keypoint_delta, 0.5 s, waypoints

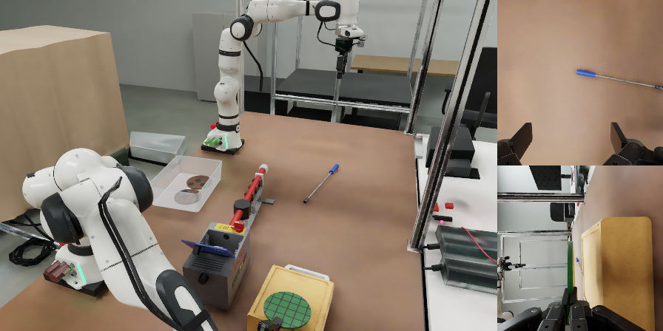R 71 764 593, 52 13 85, -7 99 -12, 7. L 427 406 1647, 2 100 0, -37 1 -93, 90. Camera 890, 0 47 88, 100 0 0

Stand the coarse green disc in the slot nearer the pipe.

R498497501499509499500497500
